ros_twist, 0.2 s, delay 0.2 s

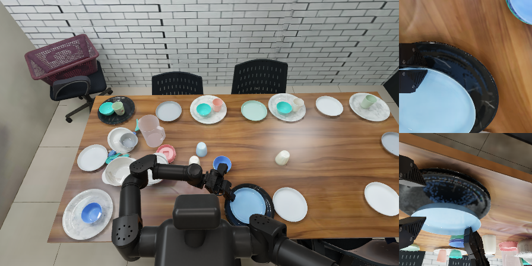R 71 -354 109, 77 33 -55, 51 21 83, 49. L 250 -191 77, -17 -41 -90, -33 -83 44, 4. Camera -89 -24 1273, 55 0 -84, -1 -100 -1

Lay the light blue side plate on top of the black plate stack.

right_twist: {linear: {x: 0.000, y: 0.000, z: 0.000}, angular: {x: 0.00, y: 0.00, z: 0.00}}
right_gripper: {position: 0.050}
left_twist: {linear: {x: 0.000, y: 0.003, z: 0.000}, angular: {x: 0.00, y: 0.00, z: 0.00}}
left_gripper: {position: 0.000}
